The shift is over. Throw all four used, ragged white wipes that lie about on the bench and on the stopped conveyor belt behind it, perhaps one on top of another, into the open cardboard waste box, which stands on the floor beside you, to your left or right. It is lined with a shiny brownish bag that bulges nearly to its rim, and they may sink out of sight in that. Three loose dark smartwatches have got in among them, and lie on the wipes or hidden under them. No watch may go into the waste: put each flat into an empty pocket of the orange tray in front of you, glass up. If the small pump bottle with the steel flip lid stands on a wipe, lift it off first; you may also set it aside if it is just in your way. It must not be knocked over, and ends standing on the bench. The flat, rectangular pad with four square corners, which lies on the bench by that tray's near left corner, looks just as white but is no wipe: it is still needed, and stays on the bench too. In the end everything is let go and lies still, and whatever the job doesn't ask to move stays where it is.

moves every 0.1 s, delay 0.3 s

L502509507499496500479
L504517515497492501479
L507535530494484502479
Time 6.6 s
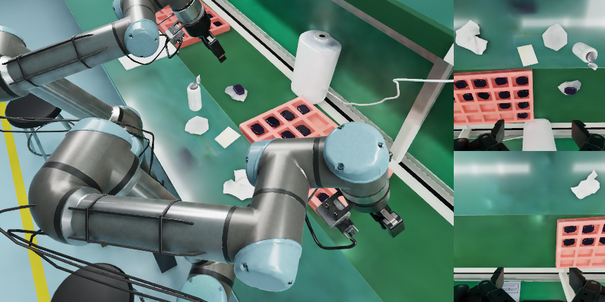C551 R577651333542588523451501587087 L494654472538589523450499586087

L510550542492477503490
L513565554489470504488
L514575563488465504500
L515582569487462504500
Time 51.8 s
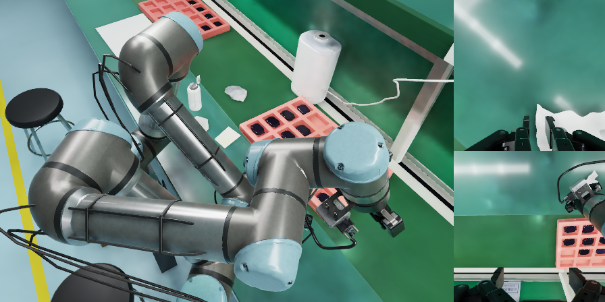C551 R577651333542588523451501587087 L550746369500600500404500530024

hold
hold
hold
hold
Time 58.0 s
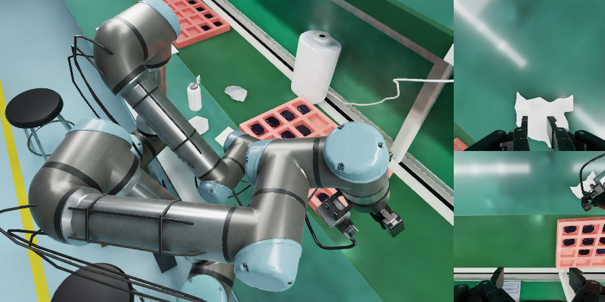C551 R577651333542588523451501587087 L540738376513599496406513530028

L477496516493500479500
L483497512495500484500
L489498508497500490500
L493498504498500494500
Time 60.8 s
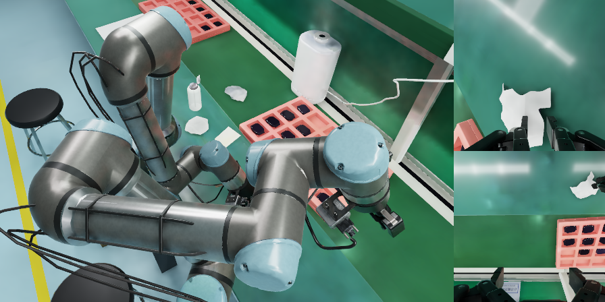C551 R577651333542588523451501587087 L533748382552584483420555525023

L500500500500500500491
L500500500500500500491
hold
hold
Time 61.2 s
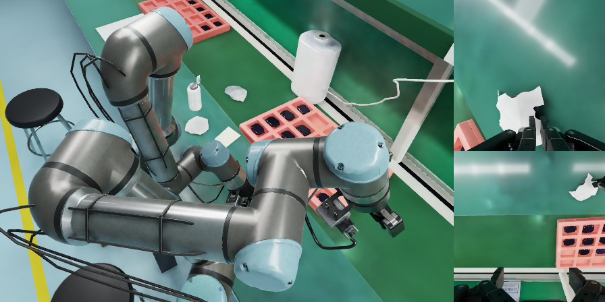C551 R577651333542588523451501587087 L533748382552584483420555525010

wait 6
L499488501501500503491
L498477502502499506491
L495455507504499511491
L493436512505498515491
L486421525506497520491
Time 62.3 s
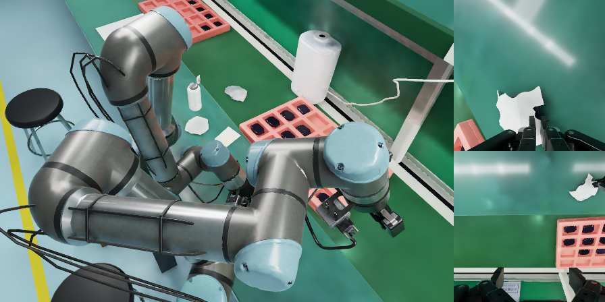C551 R577651333542588523451501587087 L533747382551584483420554525009

L480411538506497523491
L471414556507497525491
L463420570507497526492
L456434584507497527492
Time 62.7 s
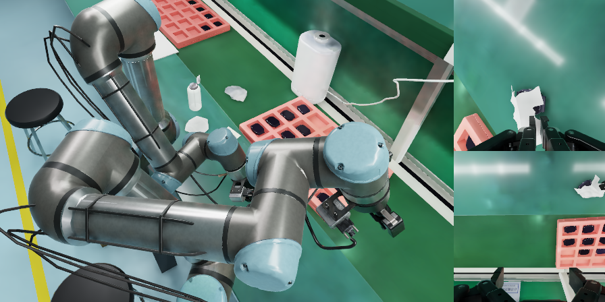C551 R577651333542588523451501587087 L532735385542590487414544526009

L451447592507497527492
L448462597506496525492
L446472600506496522492
L444481600504496515492
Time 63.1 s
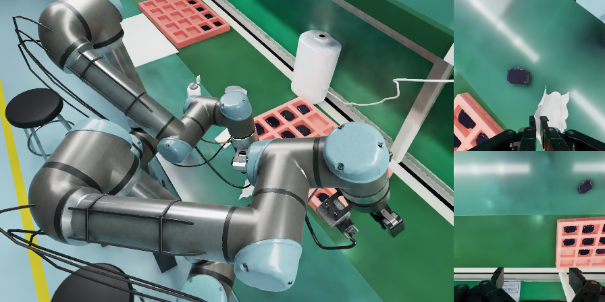C551 R577651333542588523451501587087 L525716400522597494406522526009

L443487600502495510492
L441492599501495505492
L439495598500495503492
L435498596500495501492
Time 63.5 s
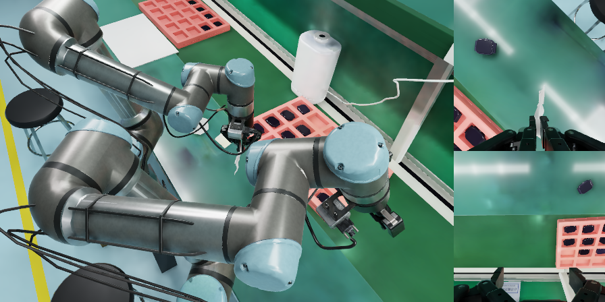C551 R577651333542588523451501587087 L512709424503600500403503523009

L432500594500495501492
L428501591500495500492
L425502588500495500492
L420503583500495500492
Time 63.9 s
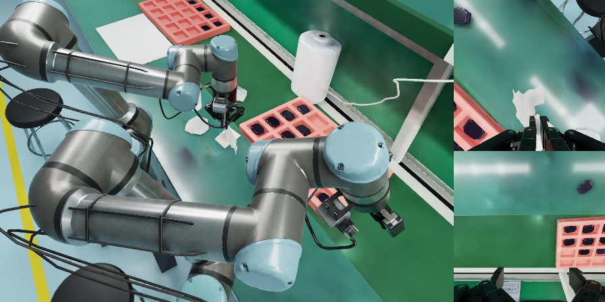C551 R577651333542588523451501587087 L498707448500600500402500519009

L415503579500495500492
L410503572500495500492
L405503566500495500492
L400503557499495500492
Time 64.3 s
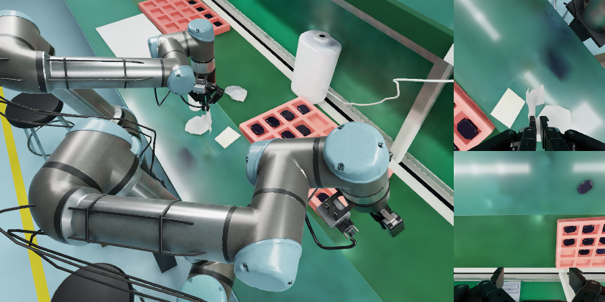C551 R577651333542588523451501587087 L480708469500600500401500515009

L395503548499495500492
L391503537499495500492
L388503528500495500492
L387504517500495500492
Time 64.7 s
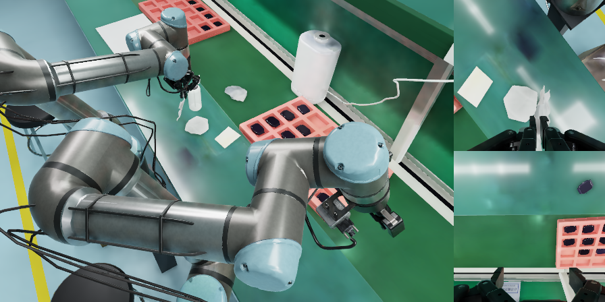C551 R577651333542588523451501587087 L458708486500600500401500511009

L385505509500495500492
L385508501500495500492
L385510495500495500492
L386517489500495500492
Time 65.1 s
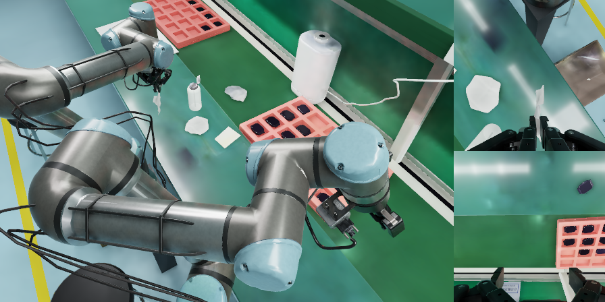C551 R577651333542588523451501587087 L432709494500600500400500507008

L387522485500495500492
L391533481500495500492
L394541479500495500492
L403556479500495500492
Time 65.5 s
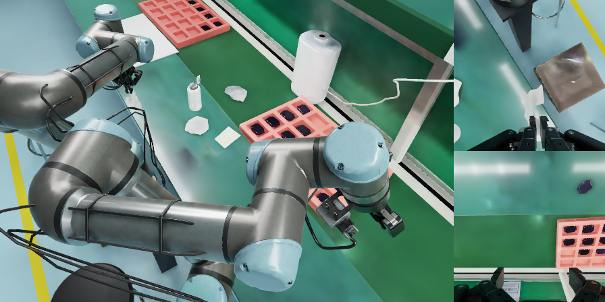C551 R577651333542588523451501587087 L404711494500600500400500503008

L410567480500495500492
L421580482500495500492
L430589483500495500492
L440592486500495500492
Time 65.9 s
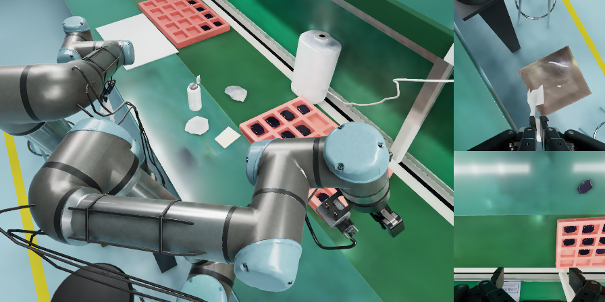C551 R577651333542588523451501587087 L379721490500600500400500499008

L448593488500495500492
L456586490500495500492
L462579492500496500492
L469566493500497500492
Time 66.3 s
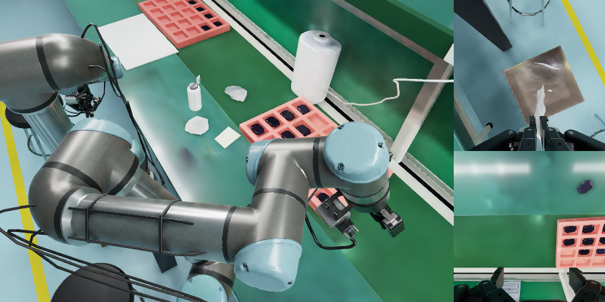C551 R577651333542588523451501587087 L361741486500600500400500494008

L473556494
L480542496499498500492
L484531497
L490519498
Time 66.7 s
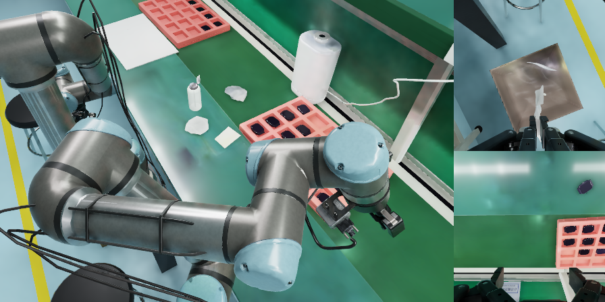C551 R577651333542588523451501587087 L352760484500600500400500491008

L493511500
L496506500
L497503500
L498501500
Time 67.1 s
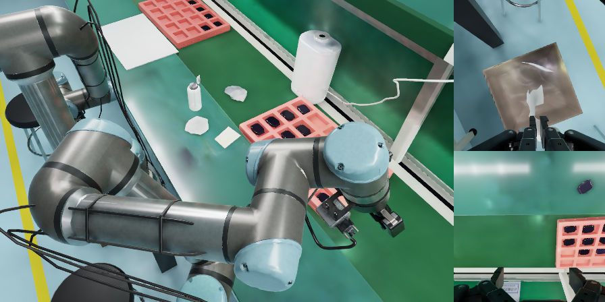C551 R577651333542588523451501587087 L348768483500600500401500490008

hold
hold
hold
hold
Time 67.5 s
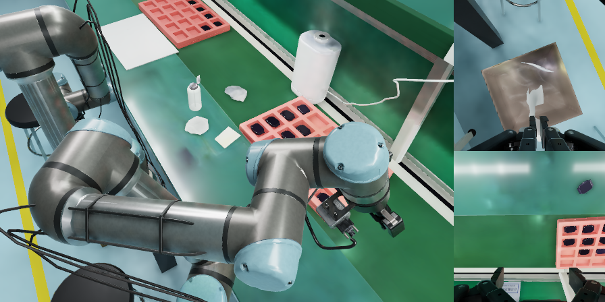C551 R577651333542588523451501587087 L347769483500600499401500489008

hold
hold
L500500500500500500530
L500500500500500500530
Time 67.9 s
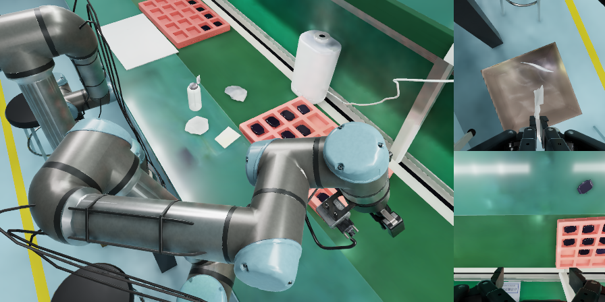C551 R577651333542588523451501587087 L347769483500600499401500489008

L500500500500500500530
L500500500500500500530
L500500500500500500524
L500500500500500500509
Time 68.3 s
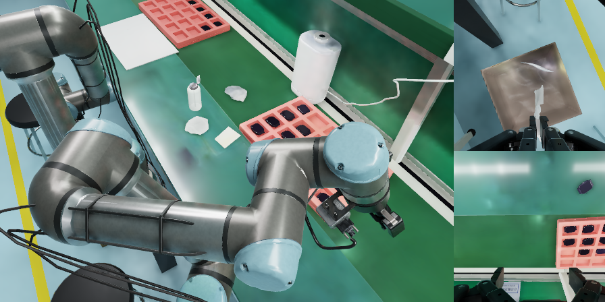C551 R577651333542588523451501587087 L347769483500600500401500489011

hold
hold
hold
hold
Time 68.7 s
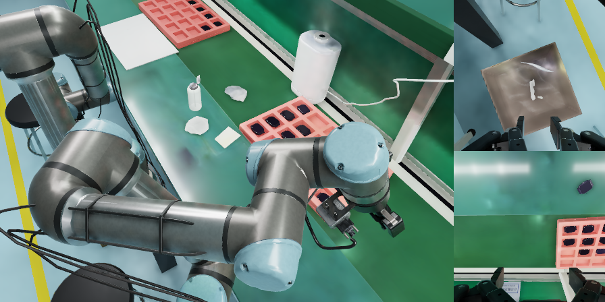C551 R577651333542588523451501587087 L347769483500600500401500489038

hold
hold
hold
hold
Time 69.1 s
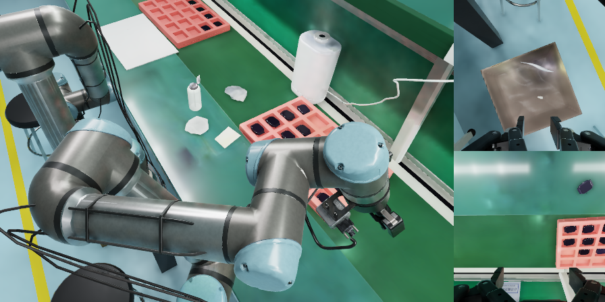C551 R577651333542588523451501587087 L347769483500600500401500489038

hold
hold
hold
hold
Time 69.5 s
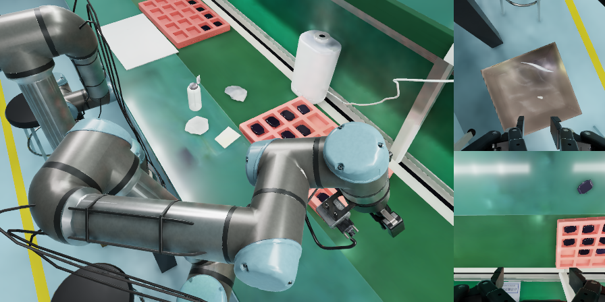C551 R577651333542588523451501587087 L347769483500600500401500489038

hold
hold
hold
hold
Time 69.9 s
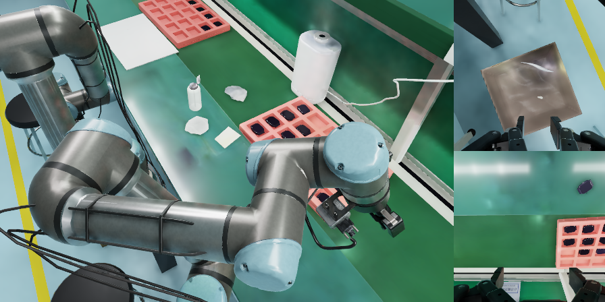C551 R577651333542588523451501587087 L347769483500600500401500489038

hold
hold
hold
hold
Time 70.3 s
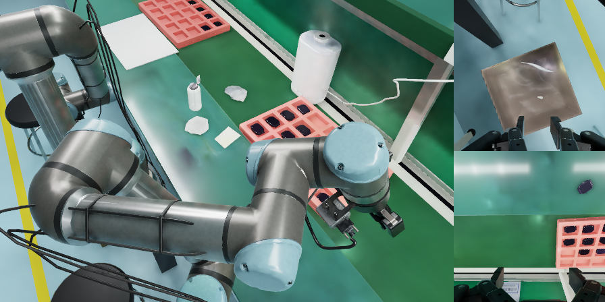C551 R577651333542588523451501587087 L347769483500600500401500489038

hold
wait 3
L509493501500498500528
L518486502500497500528
L536472505500494500528
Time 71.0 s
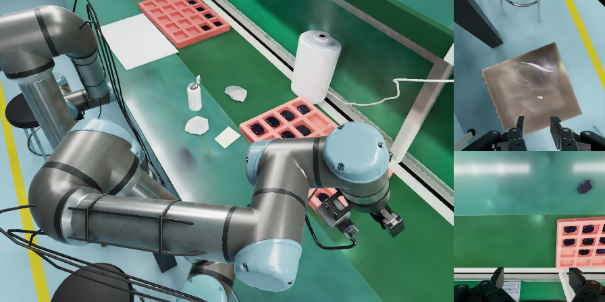C551 R577651333542588523451501587087 L347769483500600500401500489038

L551460507500492500528
L566449511500490500518
L577442514500488500500
L585440516500487500500
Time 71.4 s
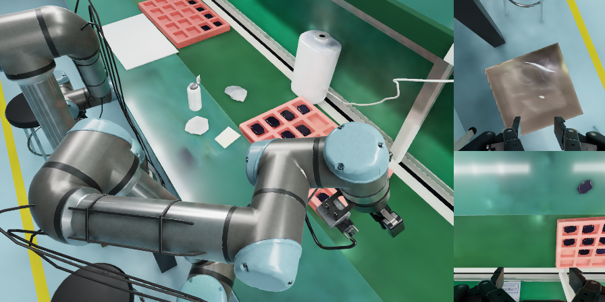C551 R577651333542588523451501587087 L351766484500600500401500487055

L590439518500487500500
L594441518500486500500
L596442517500486500500
L599445515500486500500
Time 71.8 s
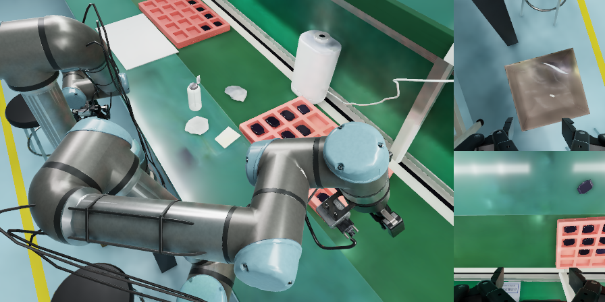C551 R577651333542588523451501587087 L368753488500600500403500478066

L601447514501486500500
L604452510501486500500
L606456506501486500500
L608461501500486500500
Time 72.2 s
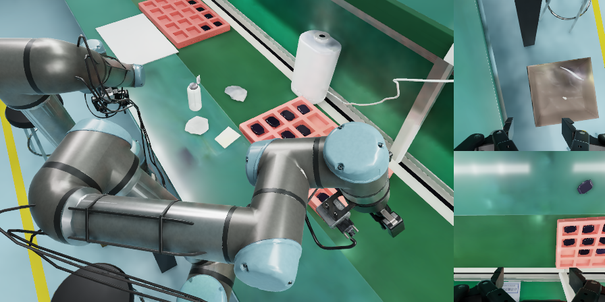C551 R577651333542588523451501587087 L391739493500600499406500466066

L609465496500486500500
L609470489500486500500
L610474483500486500500
L609480474500486500500
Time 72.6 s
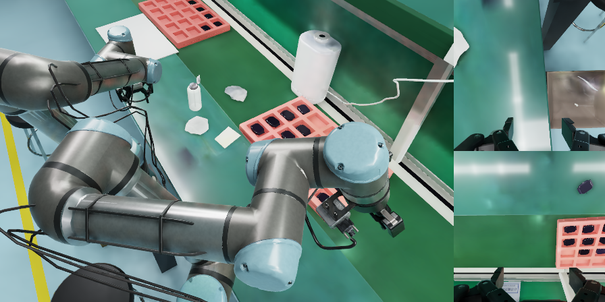C551 R577651333542588523451501587087 L416728495500600500410500456066

L608484467500486500500
L605490457500486500500
L602495448500486500500
L596500439500486500500
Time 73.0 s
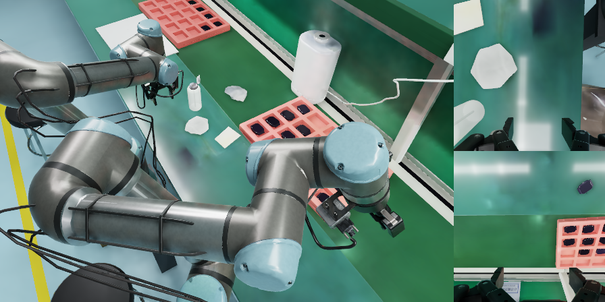C551 R577651333542588523451501587087 L442722492500600500416500445066

L591505431500486500500
L585509424500486500500
L579513418500486500500
L573516413500486500500
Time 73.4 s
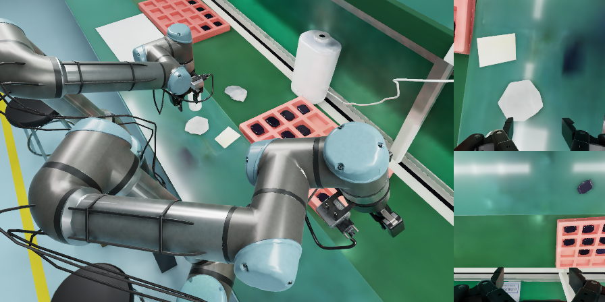C551 R577651333542588523451501587087 L467720481500600500423500436066

L569517410500486500500
L565518407500486500500
L562519405500486500500
L560519404500486500500
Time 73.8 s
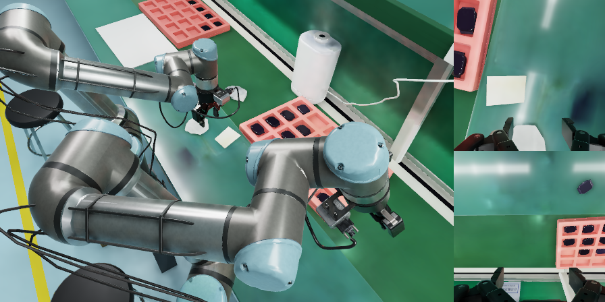C551 R577651333542588523451501587087 L487723462500600500431500427066

L558518402500486500500
L557517401500486500500
L556515400500486500500
L555514400500486500500
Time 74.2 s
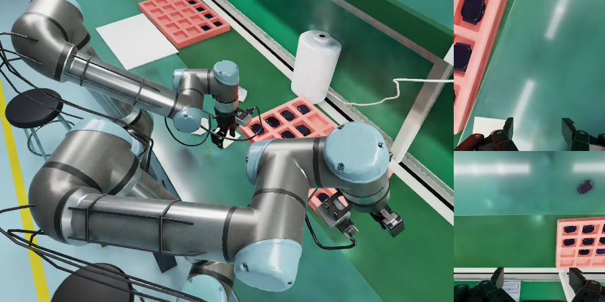C551 R577651333542588523451501587087 L503727440500600500440500420066

L555514400500486500500
L552513403500486500500
L550513407500487500500
L545512416500488500500
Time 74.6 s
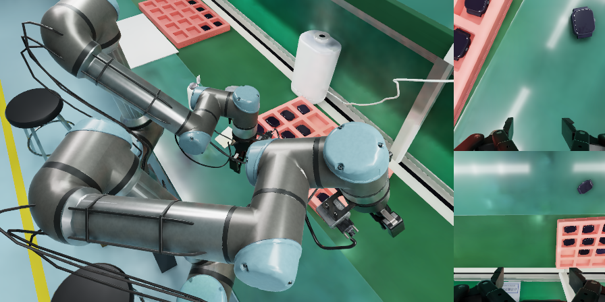C551 R577651333542588523451501587087 L517731417500600500450500413066

L540511425500490500500
L534509437500491500500
L529508447500493500500
L522506460500495500500
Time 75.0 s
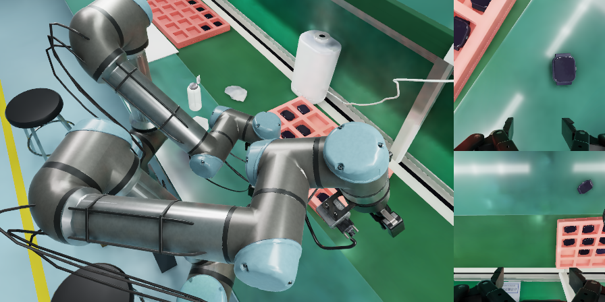C551 R577651333542588523451501587087 L529734395500600500460500408066

L516504471500496500500
L510503481
L506502489
L503501494
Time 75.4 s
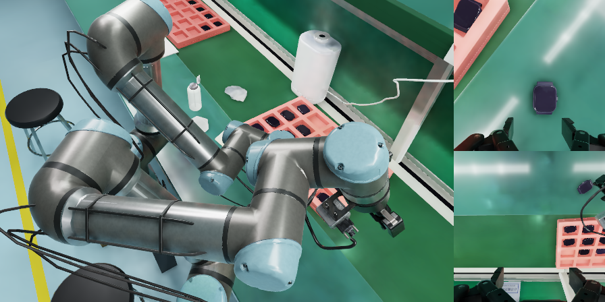C551 R577651333542588523451501587087 L537736382500600500466500406066

L501500496
L501500498
hold
hold
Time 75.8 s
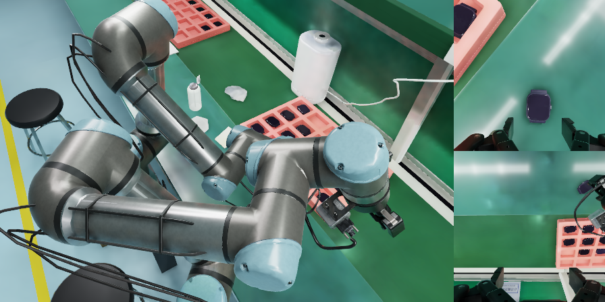C551 R577651333542588523451501587087 L538737379499600500468500405066

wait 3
L502508498500502500500
L504517496500503500500
L505529496500504500500
L505538496500505500500
L503540497500504500500
L502539499
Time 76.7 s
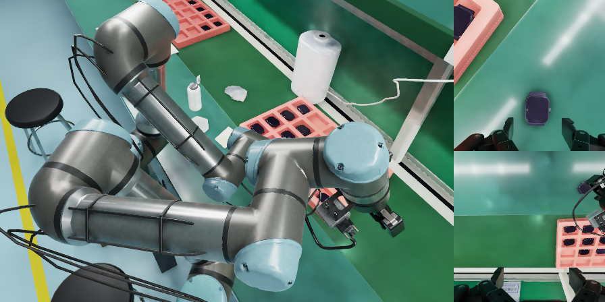C551 R577651333542588523451501587087 L539738378500600500467500406066

L500531500
L499524500
L499516501
L499510501
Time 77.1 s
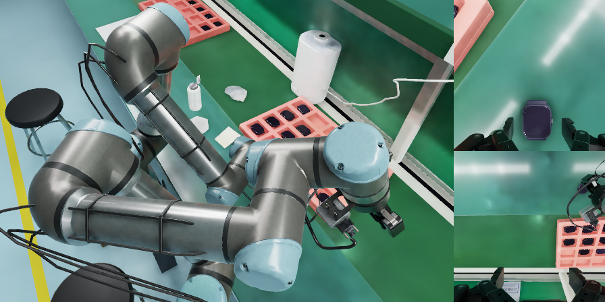C551 R577651333542588523451501587087 L541747377500600500464500407066

L499506501
L499503501
L498502501
L498501501
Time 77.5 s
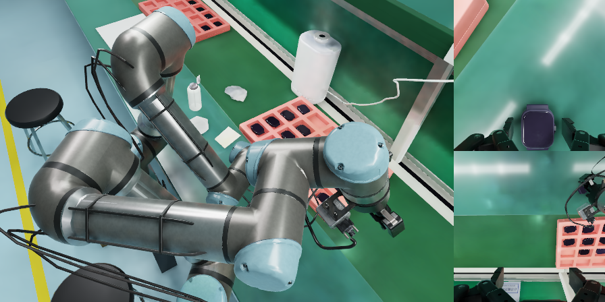C551 R577651333542588523451501587087 L541751377500600500463500407066

hold
hold
hold
hold
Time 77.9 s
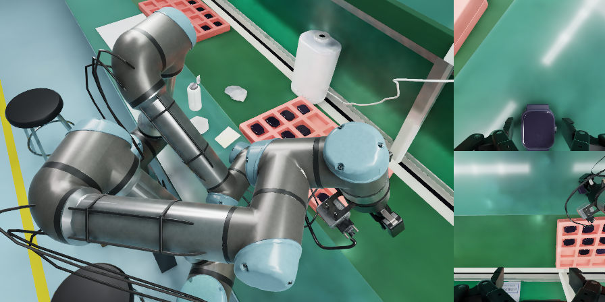C551 R577651333542588523451501587087 L540752377500600500463500407066

hold
L501499500500500500460
L501499500500500500460
L501499500500500500460
hold
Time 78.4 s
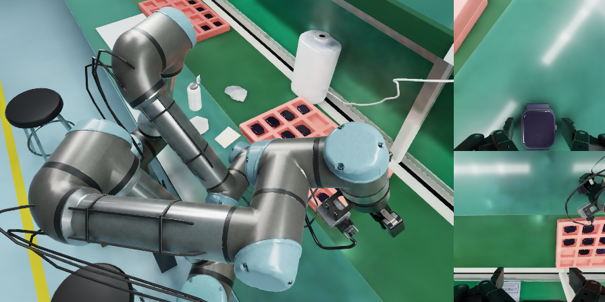C551 R577651333542588523451501587087 L540752377500600500463500407066

L501499500500500499460
L501499500500500500460
L503489501500500500460
L504479502500500500460
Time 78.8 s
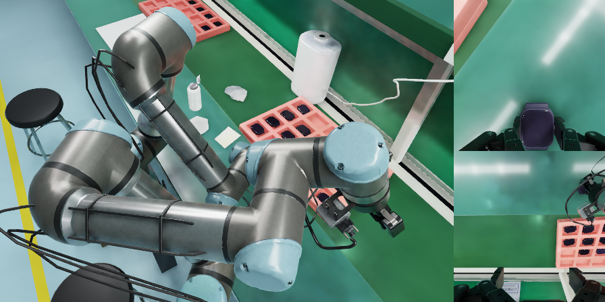C551 R577651333542588523451501587087 L540752377500600500463500407046

L513464507500502500490
L521453511500505500490
L537451520500509500490
L551452528500512500490
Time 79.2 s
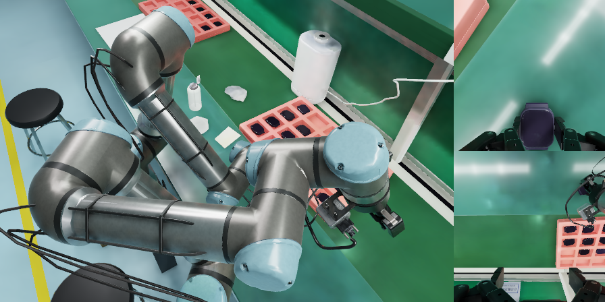C551 R577651333542588523451501587087 L541750377500600500463500407046

L566461536500515500490
L577470543500517500490
L585483547500518500490
L590491550500519500490
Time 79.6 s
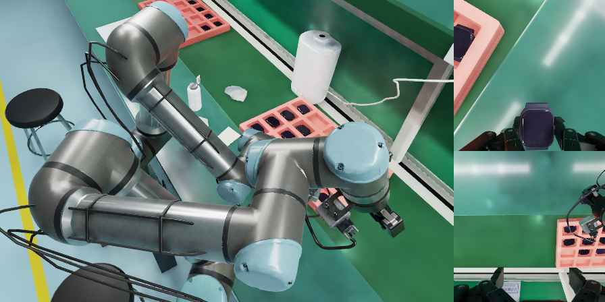C551 R577651333542588523451501587087 L549738381500600500457500410046

L592499551500519500490
L593504552500520500490
L593507552500520501490
L593509552500520501490
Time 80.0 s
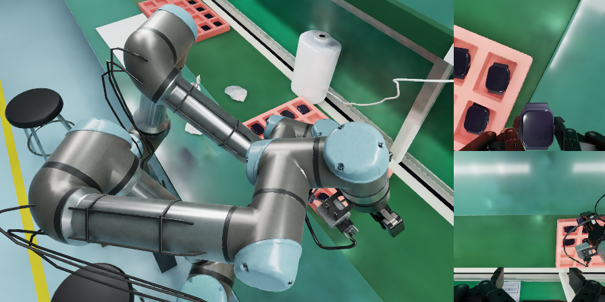C551 R577651333542588523451501587087 L569732391500600500444500417046

L588510549500518501490
L583510547500517501490
L573510541500515500490
L565509537500514500490
